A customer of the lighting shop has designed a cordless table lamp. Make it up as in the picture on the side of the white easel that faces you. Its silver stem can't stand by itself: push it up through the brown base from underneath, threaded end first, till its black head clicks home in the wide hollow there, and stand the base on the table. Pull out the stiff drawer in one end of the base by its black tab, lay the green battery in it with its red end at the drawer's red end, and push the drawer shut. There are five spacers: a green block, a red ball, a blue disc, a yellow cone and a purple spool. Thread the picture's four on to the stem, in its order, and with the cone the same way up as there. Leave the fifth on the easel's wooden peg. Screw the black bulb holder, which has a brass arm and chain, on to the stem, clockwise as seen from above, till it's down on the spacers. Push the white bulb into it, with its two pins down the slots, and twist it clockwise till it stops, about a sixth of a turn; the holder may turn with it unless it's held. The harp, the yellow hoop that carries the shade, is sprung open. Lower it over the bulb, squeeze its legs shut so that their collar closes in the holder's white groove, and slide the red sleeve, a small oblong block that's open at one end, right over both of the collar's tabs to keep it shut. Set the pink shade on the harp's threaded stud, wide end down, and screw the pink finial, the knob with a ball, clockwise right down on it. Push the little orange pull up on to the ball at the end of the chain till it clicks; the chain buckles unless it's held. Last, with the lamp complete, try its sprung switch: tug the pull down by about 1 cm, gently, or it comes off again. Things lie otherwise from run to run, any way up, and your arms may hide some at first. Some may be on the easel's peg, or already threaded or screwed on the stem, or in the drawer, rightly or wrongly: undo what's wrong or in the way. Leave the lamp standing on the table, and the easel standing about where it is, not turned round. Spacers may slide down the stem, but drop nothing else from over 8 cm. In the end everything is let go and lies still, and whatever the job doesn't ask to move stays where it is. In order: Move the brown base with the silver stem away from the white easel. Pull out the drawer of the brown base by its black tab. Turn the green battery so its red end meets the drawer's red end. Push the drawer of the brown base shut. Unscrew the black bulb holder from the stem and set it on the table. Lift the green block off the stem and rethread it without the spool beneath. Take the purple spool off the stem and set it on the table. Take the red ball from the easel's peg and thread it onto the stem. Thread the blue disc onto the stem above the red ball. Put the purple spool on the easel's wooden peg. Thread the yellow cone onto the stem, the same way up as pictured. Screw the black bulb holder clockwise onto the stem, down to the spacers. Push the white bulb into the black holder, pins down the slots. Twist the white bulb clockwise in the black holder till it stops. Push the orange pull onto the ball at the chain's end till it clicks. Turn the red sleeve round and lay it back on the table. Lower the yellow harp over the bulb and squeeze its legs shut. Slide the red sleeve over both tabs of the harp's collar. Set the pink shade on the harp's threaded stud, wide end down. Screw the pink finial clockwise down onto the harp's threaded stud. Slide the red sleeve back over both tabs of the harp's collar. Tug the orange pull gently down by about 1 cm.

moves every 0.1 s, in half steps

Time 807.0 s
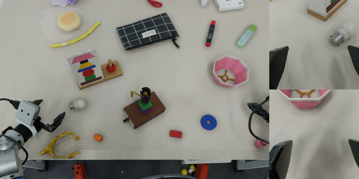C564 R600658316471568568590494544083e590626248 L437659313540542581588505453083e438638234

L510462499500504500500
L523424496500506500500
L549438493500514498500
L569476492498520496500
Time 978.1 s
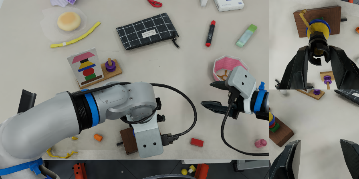C564 R548628306429556541550500587059e591592245 L506634288506600501401506489028e463578269

L493506511509620507490
L493506511509618507490
L491508511509618507490
L491508509505576507490
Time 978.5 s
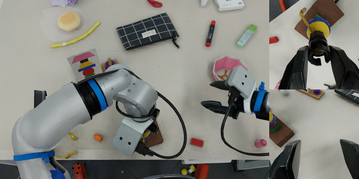C564 R548628306429556541550500587059e591592245 L507635289506600501418504557028e466583273

L489508509506534505490
L489508509502504504490
L491508507
L493508507
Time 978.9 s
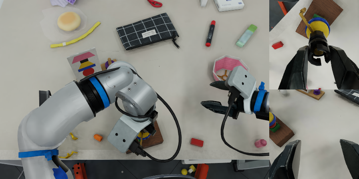C564 R548628306429556541550500587059e591592245 L506635289506600501423504564028e467584274

L493508507
L493508507
L493508507
L493508507
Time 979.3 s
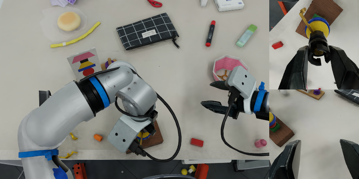C564 R548628306429556541550500587059e591592245 L506635289506600501423504564028e467584274

L493508507
L493508505
L494508503
L494508503502498504515
L494508503502498504515
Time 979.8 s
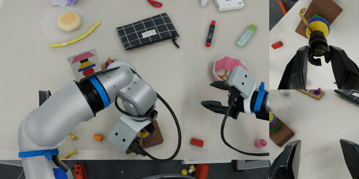C564 R548628306429556541550500587059e591592245 L506635289506600502423503564034e467584274

L493508505502498504513
L498502504
L498502504
L498502504
L498502504
L498502504500456500500
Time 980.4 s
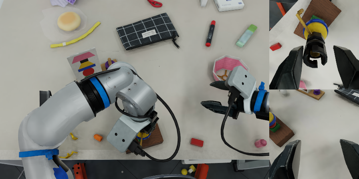C564 R548628306429556541550500587059e591592245 L506636289505600502422502562042e467584274

L497500506498414500500
L498500502496384498500
L498504502494376497500
L494504501494374497500
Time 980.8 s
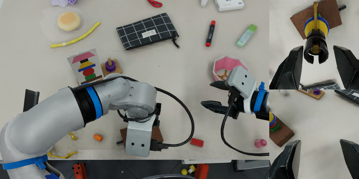C564 R548628306429556541550500587059e591592245 L506635290504600504400504506042e464578270

L494504503494374499500
L492502503494374499500
L491502505496374500500
L492502503496374500500
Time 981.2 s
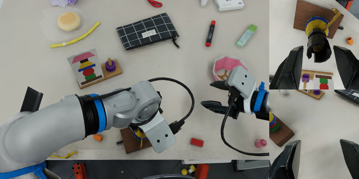C564 R548628306429556541550500587059e591592245 L506635290503600504421504438042e466573268

L490502503496374500500
L487502505496372500500
L490498503496372500500
L493494505496374498500
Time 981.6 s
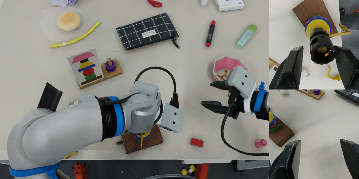C564 R548628306429556541550500587059e591592245 L505635290501600503483503401042e472572268

L494492503496374498500
L494496499496416500460
L492496495496460502460
L494496501500490500471
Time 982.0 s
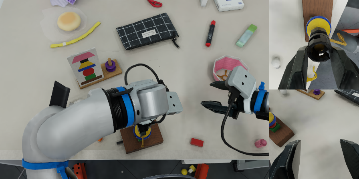C564 R548628306429556541550500587059e591592245 L505635290500600501527501404028e476573269

L496498504500496500472
L498498504502496500472
L498498504
L498500504502540500490
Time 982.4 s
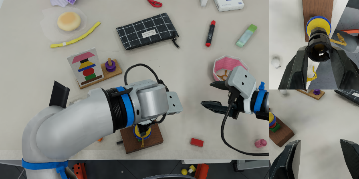C564 R548628306429556541550500587059e591592245 L505635290500600501526501403028e475573269

L498502504502582502490
L497502510504614502490
L495504510504622504490
L493504507504622504490
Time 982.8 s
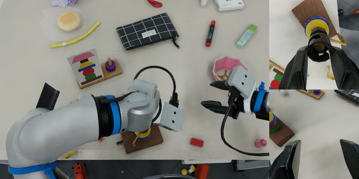C564 R548628306429556541550500587059e591592245 L505635290502600501465501406028e470573268

L493504505506622505490
L494504503504622504490
L494506501504624504490
L494506503504624504490
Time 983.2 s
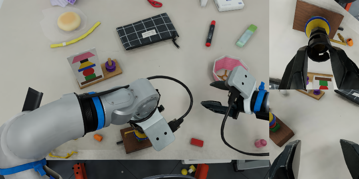C564 R548628306429556541550500587059e591592245 L506636290503600501416504445028e465576269

L494506501503624506490
L492508501501622506490
L490508501501622506490
L490508501501622506490
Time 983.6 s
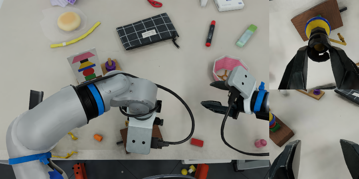C564 R548628306429556541550500587059e591592245 L506636290504600499403504524028e465582273

L488510501503624506490
L488504503503580506490
L485498504503538506490
L487500505502508504490
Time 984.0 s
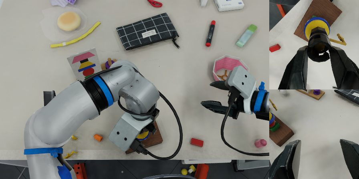C564 R548628306429556541550500587059e591592245 L506636289503600499422503563028e469586275

L494500503
L495500506
L495500506
L495500506
